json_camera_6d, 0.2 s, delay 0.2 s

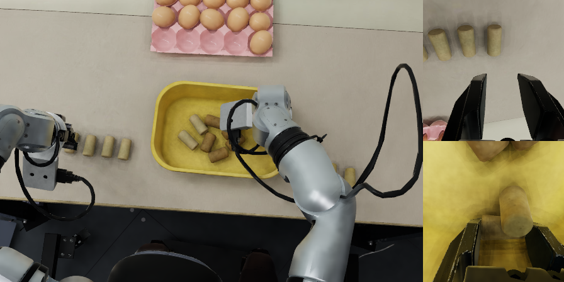R 116 -18 922, 13 26 96, 3 -97 26, 38. L -260 -12 845, -8 1 100, -98 -18 -8, 28. Camera 904, 0 -25 -97
{"right": {"position": [0.116, -0.018, 0.922], "rotation": [-0.992, 0.002, 0.129, 0.031, -0.966, 0.258], "gripper": 0.038}, "left": {"position": [-0.260, -0.012, 0.845], "rotation": [-0.177, 0.984, -0.030, -0.981, -0.179, -0.081], "gripper": 0.028}}

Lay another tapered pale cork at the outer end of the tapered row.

{"right": {"position": [0.110, -0.030, 0.876], "rotation": [-0.992, 0.002, 0.129, 0.031, -0.966, 0.257], "gripper": 0.029}, "left": {"position": [-0.260, -0.012, 0.845], "rotation": [-0.177, 0.984, -0.031, -0.980, -0.179, -0.081], "gripper": 0.029}}
